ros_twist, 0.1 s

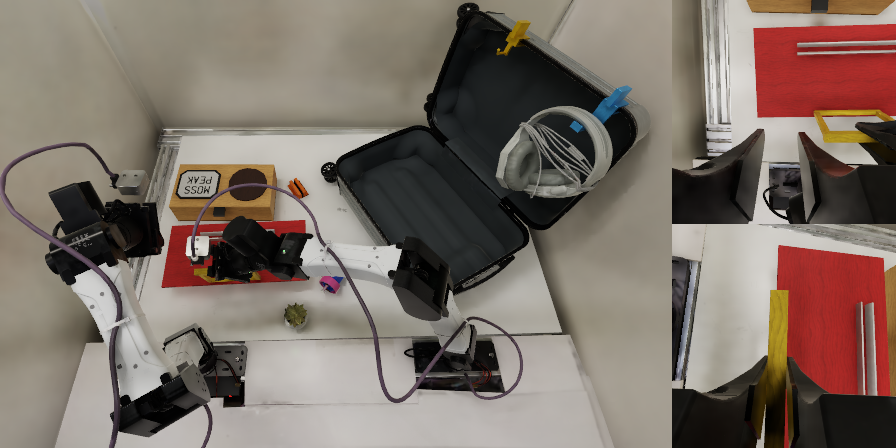R 170 251 160, 7 83 -55, 98 4 19, 14. L 192 369 278, 67 3 -74, 4 -100 -1, 29. Camera -180 5 950, 52 -2 -86, -2 -100 2

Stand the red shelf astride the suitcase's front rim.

right_twist: {linear: {x: -0.001, y: 0.002, z: 0.003}, angular: {x: 0.00, y: 0.00, z: 0.00}}
right_gripper: {position: 0.000}
left_twist: {linear: {x: 0.000, y: 0.000, z: 0.000}, angular: {x: 0.00, y: 0.00, z: 0.00}}
left_gripper: {position: 0.030}
